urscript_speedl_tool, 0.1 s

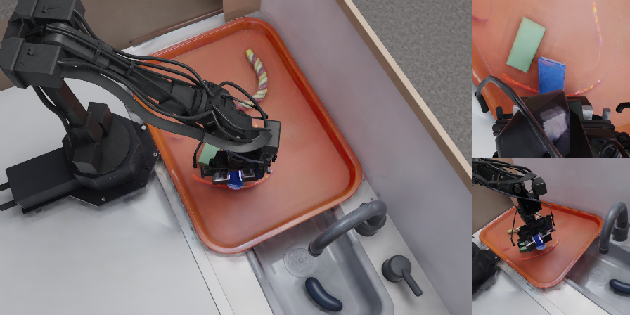R -3 774 292, -2 100 -1, 99 2 12, 15. Camera 882, 0 92 38, 100 0 0

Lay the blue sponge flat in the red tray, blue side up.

speedl(in_tool([-0.003, 0.007, -0.016, -0.04, -0.01, 0.00]), a=5)
rq_move(255)
